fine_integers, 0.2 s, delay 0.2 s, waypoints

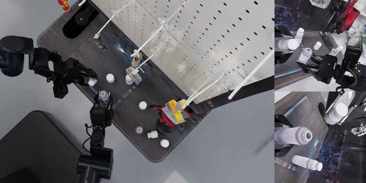R 489 -16 83, 66 59 -47, 66 -75 -1, 32. L 498 51 184, 40 -65 -65, -82 6 -57, 27. Camera 485 -192 1401, 9 8 -99, 73 -69 1
48930,-1588,8321,-22570,-8526,-13579,3194,49811,5124,18434,16673,-22297,12827,2703

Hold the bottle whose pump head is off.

49039,-1577,8414,-22001,-9338,-13298,0,50564,6794,17009,13849,-25952,12145,0
